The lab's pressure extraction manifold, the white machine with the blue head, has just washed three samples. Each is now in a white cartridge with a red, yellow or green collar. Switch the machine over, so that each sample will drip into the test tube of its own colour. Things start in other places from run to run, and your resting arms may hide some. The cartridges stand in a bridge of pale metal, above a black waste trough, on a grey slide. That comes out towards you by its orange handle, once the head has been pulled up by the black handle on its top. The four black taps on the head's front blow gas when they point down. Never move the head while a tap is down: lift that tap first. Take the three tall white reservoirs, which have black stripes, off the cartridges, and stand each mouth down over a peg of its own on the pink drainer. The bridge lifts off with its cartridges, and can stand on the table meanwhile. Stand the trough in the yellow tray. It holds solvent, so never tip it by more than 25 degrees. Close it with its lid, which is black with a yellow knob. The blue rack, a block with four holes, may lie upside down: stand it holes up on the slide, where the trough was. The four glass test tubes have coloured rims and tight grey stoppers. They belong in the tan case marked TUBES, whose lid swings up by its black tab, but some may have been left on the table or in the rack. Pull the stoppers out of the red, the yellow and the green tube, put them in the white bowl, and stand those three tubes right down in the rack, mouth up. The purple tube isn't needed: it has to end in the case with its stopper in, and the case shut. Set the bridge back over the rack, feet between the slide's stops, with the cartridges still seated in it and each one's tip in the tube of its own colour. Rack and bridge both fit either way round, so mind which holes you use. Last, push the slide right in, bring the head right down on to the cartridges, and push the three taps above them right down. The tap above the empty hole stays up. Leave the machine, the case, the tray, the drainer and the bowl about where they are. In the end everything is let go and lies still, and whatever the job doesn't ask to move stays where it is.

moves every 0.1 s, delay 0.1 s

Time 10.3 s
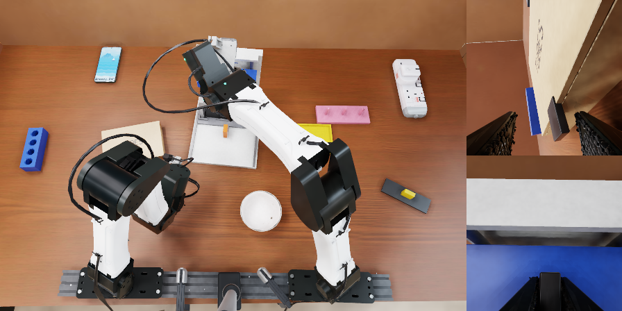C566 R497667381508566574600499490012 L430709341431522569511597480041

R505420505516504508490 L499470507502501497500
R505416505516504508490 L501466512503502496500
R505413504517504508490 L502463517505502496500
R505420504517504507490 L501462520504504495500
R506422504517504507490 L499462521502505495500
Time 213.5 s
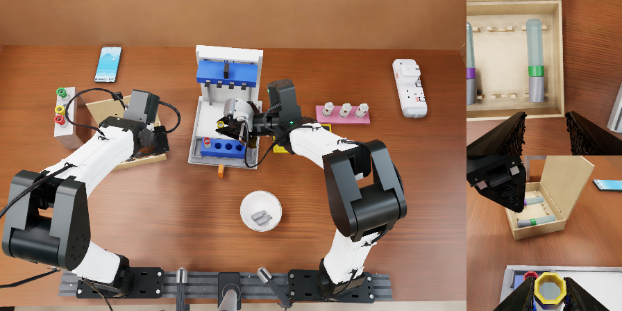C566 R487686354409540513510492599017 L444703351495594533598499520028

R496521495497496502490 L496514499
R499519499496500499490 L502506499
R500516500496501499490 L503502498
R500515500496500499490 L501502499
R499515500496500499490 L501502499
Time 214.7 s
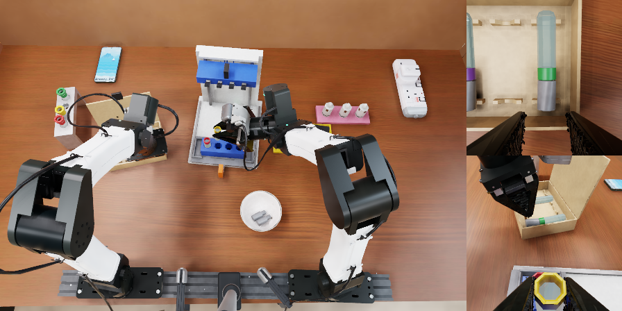C566 R487688354409539512510492599017 L444706351494595532598499520028

R499514499496499500490
R499514499497499500490
R499514499497499500490
R499514499497499500490
R499514499496499499490
R499514499496499499490
R499511499497499500490
R499508499
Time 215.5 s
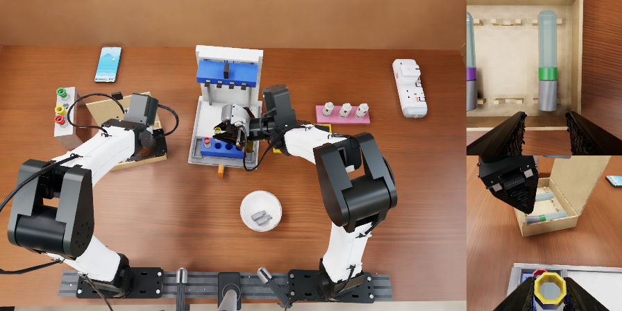C566 R487690354409540512510493599017 L444706351494595532598500520028

R499508499
R499508499
R499507499
R499507499
R499505499
R499504499
R499504499
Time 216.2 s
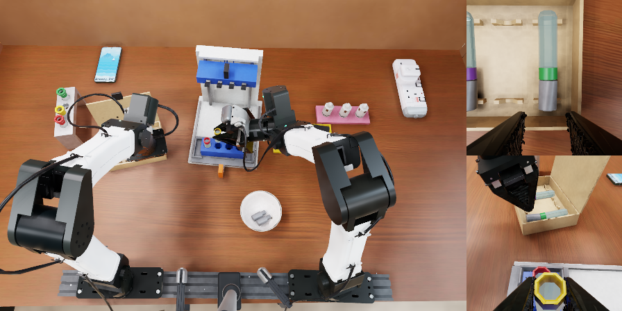C566 R487691354409540511510494599017 L444706351494595532598500520028

R499503499
hold
hold
hold
hold
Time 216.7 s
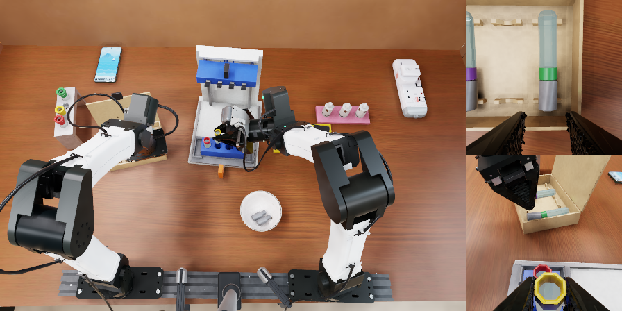C566 R486692354409540511509495599017 L444706351494595532598500520028

hold
hold
hold
R500505500499500499490 L500507503501499501500
R500511499497500499490 L500514505
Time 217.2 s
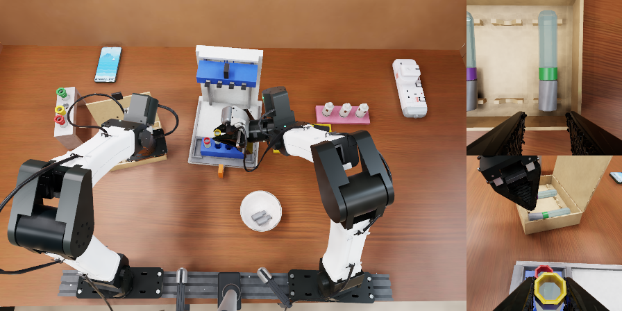C566 R486693354409540510509496600017 L444706352494594534598499521028

R500517499496500498490 L497520506
R501520499496500498490 L493527504497500500500
R500519500497500498490 L493526503496501500500
R500518501498500499490 L493523503496501500500
R500516501498501499490 L497516501
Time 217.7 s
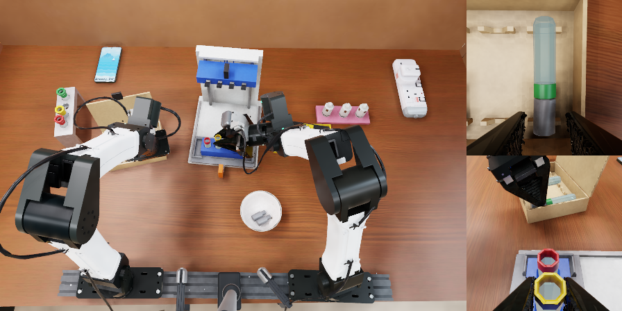C566 R487700353410542508509501600017 L444713354493594534598500521028

R500513500 L501510500498500500500
R500507500 L501506500
R501505499 L500505500
R501504498 L500506500
R501503499 L500506500
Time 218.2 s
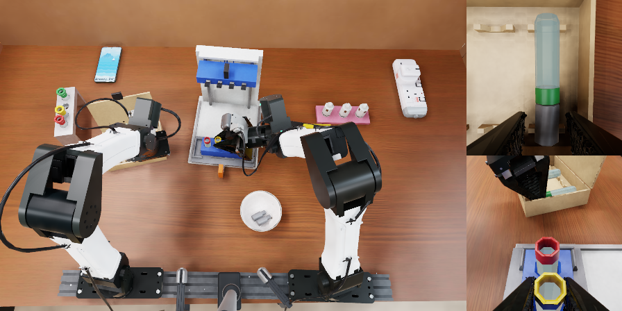C566 R486702354409542508509501600017 L444714354493594533598500521028

R501503498 L500505500
R501503499 L500506500
R501503499 L500506500
R501503499 L500506500
R501503498 L500506500
R501503498 L500506500
R501503499 L500504500
R501503499
R501503499
R501503499
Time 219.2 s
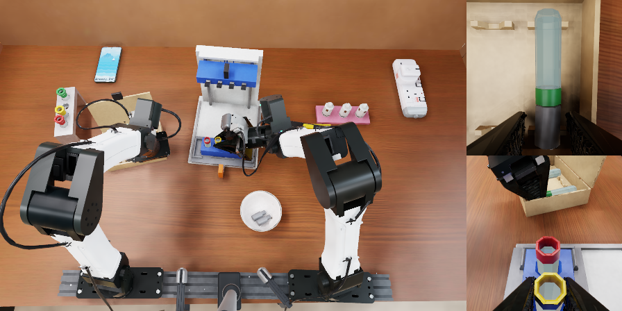C566 R487703353410542508509501600017 L444715354493594532598500521028

R501503499
R501503499
R501502499
R501502499
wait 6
R500500500499500499514 L500499500500500500472
R500500500499500499510 L500499500501500500472
R500500500500500500508 L500501499500500499485
R499498502 L500501498500500500485
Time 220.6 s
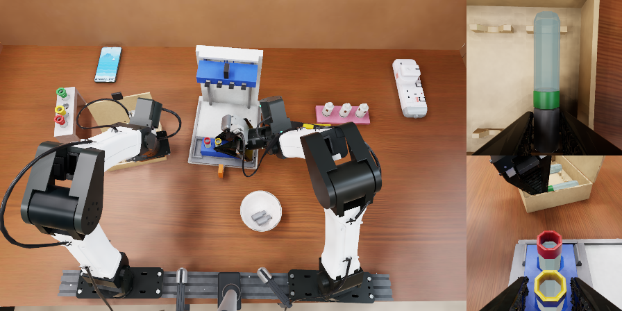C566 R487704353410543507510503599027 L444715354493594532598500521016

R499498502 L500500498500500500485
R499498502
R508482503503499502500 L499481507503500499490
R518467503506498504500 L498462515507501499490
R519453508509498505500 L505450513506500492490
R518440514513498506500 L512443510506498485490
R503447505517499504523 L522447502502496476490
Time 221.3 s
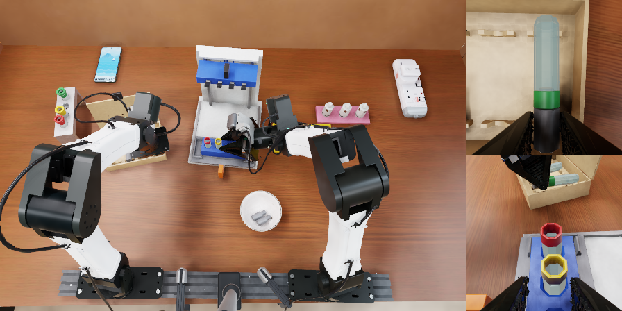C566 R492699352410544507510506599027 L445707355496595530598498522016

R490455498522500503523 L530455496499495469490
R486462491527502503512 L537458490496494464490
R484472485527504503500 L540456487494493461490
R488472483527507505500 L541449487494492460490
R492469483526509507500 L541444488494492460490
